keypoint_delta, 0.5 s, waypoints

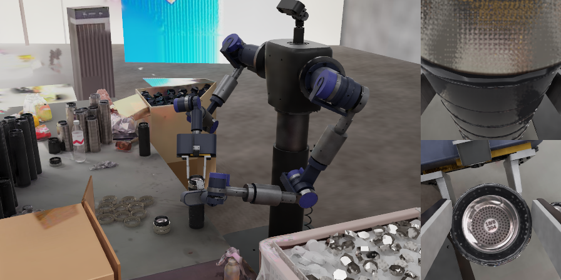R -56 750 1645, 0 79 -61, -100 0 0, 55. L -56 829 1645, -24 37 90, 97 0 25, 64. Camera 974, 0 34 94, 100 0 0

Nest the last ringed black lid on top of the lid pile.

R503471499495499498506499498 L500500500494500499506500501
